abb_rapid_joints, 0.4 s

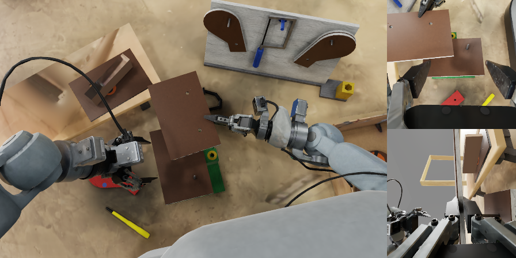R joints -63 54 -12 69 92 -28 -53, 359 -44 213, 40 92 1, 5 -1 -100, 8. L joints 40 -17 25 -122 -23 22 44, 267 108 297, 0 -61 -79, -100 0 0, 79. Camera 112 45 1191, 22 -5 -97, -21 -98 0
T_ROB_R: MoveAbsJ [-62.6,54.2,-12.5,68.8,91.5,-27.8,-53.0], vmax, fine, tool0;
T_ROB_R: g_MoveTo 8.0;
T_ROB_L: MoveAbsJ [40.2,-16.8,25.4,-121.7,-22.7,22.3,43.9], vmax, fine, tool0;
T_ROB_L: g_MoveTo 79.3;

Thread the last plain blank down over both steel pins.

T_ROB_R: MoveAbsJ [-62.3,56.6,-14.2,65.0,95.4,-25.2,-52.4], vmax, fine, tool0;
T_ROB_R: g_MoveTo 0.0;
T_ROB_L: MoveAbsJ [40.2,-16.8,25.5,-121.8,-22.6,22.3,43.7], vmax, fine, tool0;
T_ROB_L: g_MoveTo 80.1;
